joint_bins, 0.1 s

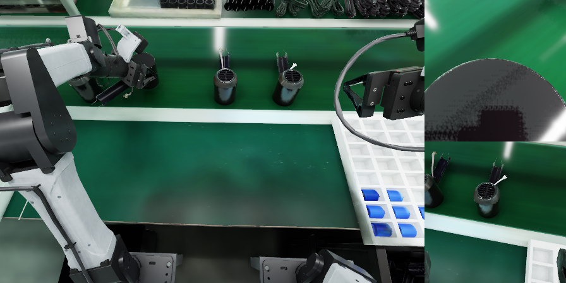R joints -26 67 68 -45 -30 -26, 322 -269 283, 77 17 -61, 21 -98 0, 98. L joints 14 126 93 -21 35 42, 545 238 87, 60 -44 -66, -62 -78 -4, 74. Camera 55 5 571, 45 3 -89, 3 -100 -1

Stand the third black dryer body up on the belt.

128 128 128 128 128 128 255 128 128 128 128 128 128 89
